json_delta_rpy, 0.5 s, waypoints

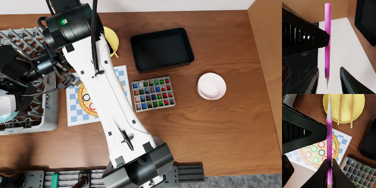R 382 -75 245, 29 17 -94, 52 -86 1, 6. L 417 -36 238, 44 -90 -1, 14 9 -99, 30. Camera 135 -204 699, 27 -3 -96, -4 -100 2

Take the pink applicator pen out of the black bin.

{"right": {"position": {"x": 0.4, "y": 0.1, "z": -4.4}, "rotation": {"roll": -0.1, "pitch": 1.1, "yaw": 0.0}, "grip": 0.00}, "left": {"position": {"x": 6.7, "y": -8.1, "z": -4.7}, "rotation": {"roll": 0.3, "pitch": 0.7, "yaw": 0.7}}}
